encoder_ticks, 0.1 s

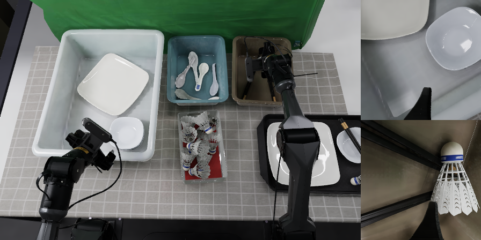R joints 2 137 -124 -5 45 -93, 616 -275 85, 59 -4 -80, 80 16 58, 60. L joints -6 53 -52 0 60 33, 236 277 218, 53 -4 -84, -53 -80 -30, 78. Camera -16 -5 1016, 38 5 -92, 2 -100 -4
2075,3609,633,1990,2557,995,60,1977,2656,1451,2046,2731,2422,78

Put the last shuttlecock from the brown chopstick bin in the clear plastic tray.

2083,3679,566,1970,2552,989,60,1977,2656,1451,2046,2731,2422,78
